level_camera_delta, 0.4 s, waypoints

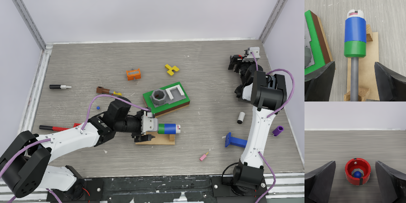R 414 913 789, -1 -3 100, 100 0 1, 65. L -3 854 389, 87 47 14, -1 30 -95, 64. Camera 959, -1 86 51, 100 1 0

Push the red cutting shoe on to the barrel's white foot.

R503517500495503500501 L500500500501501499501
